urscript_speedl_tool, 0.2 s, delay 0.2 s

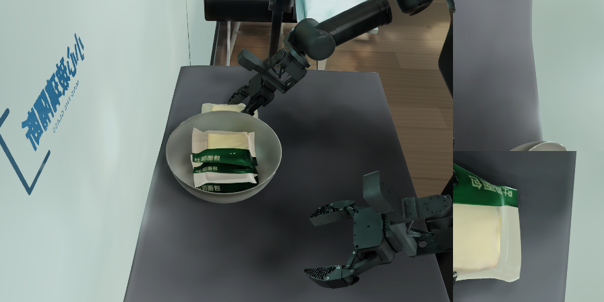R 17 847 952, -67 75 -1, -2 -1 100, 77. L 148 677 396, -79 59 17, 21 1 98, 105. Camera 875, 0 73 69, 100 -1 0

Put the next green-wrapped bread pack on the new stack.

speedl(in_tool([-0.001, 0.001, 0.002, 0.00, 0.01, 0.00]), a=5) # right
rq_move(25) # right
speedl(in_tool([0.000, 0.000, 0.000, 0.00, 0.00, 0.00]), a=5) # left
rq_move(0) # left
